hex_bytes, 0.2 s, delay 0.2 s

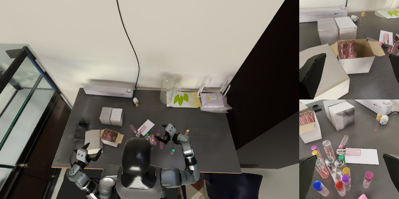R 74 918 388, -78 37 50, 57 8 82, 82. L -309 923 289, 39 25 89, 92 -4 -39, 82. Camera 1103, 1 83 56, 100 -1 0

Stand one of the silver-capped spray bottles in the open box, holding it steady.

8357519858D17D37BE000800800800800800800000
